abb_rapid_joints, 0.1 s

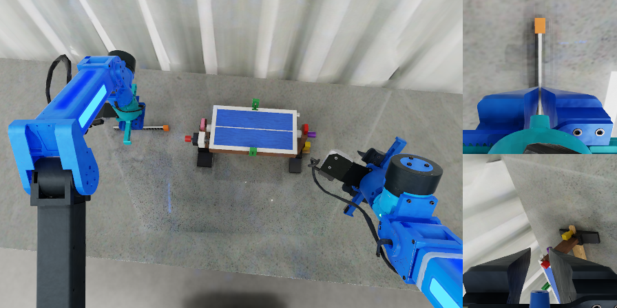R joints -1 81 31 11 -3 -69, 368 -253 186, 76 0 -65, -60 37 -71, 23. L joints 3 159 132 -61 -1 -90, 513 268 19, 1 0 -100, -100 -4 -1, 3. Camera 138 -2 750, 38 2 -92, 4 -100 0
T_ROB_R: MoveAbsJ [-0.6,81.5,30.8,11.3,-2.5,-69.0], vmax, fine, tool0;
T_ROB_R: g_MoveTo 23.4;
T_ROB_L: MoveAbsJ [2.9,159.2,131.5,-61.3,-0.6,-89.6], vmax, fine, tool0;
T_ROB_L: g_MoveTo 2.6;

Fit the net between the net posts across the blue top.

T_ROB_R: MoveAbsJ [0.5,80.9,31.9,8.1,-2.5,-67.3], vmax, fine, tool0;
T_ROB_R: g_MoveTo 18.6;
T_ROB_L: MoveAbsJ [2.9,158.4,132.2,-62.8,-0.5,-89.7], vmax, fine, tool0;
T_ROB_L: g_MoveTo 0.0;
